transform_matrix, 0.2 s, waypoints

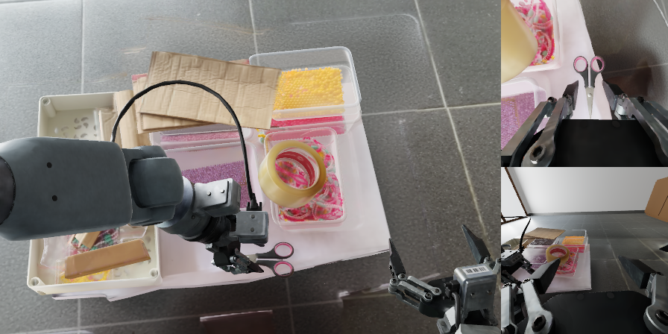R 424 -216 394, 96 13 -26, 14 -99 1, 101. L 462 4 216, -3 -50 -87, -100 8 -1, 43. Camera 114 33 1199, 46 -2 -89, -4 -100 0
right matrix: 0.260 0.140 0.956 0.424 0.047 -0.990 0.132 -0.216 0.965 0.011 -0.264 0.394; gripper: 0.101
left matrix: -0.069 -0.997 -0.032 0.462 -0.864 0.075 -0.498 0.004 0.499 -0.006 -0.867 0.216; gripper: 0.043

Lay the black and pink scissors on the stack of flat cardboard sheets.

left matrix: -0.061 -0.998 -0.031 0.463 -0.862 0.068 -0.502 0.004 0.503 -0.004 -0.865 0.210; gripper: 0.044
